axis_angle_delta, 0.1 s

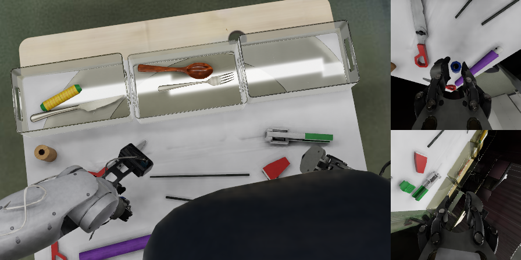R 235 -200 203, 56 58 -59, 28 55 79, 36. L 215 196 63, -4 -10 -99, -75 -65 10, 24. Camera 187 34 1117, 16 -2 -99, -15 -99 0

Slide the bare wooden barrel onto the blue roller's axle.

right position: -0.6 -0.8 -0.7; rotation: -0.93 0.14 0.35 4.3; gripper: 3.6
left position: 0.8 -1.4 0.0; rotation: 0.81 0.58 0.06 8.2; gripper: 0.0
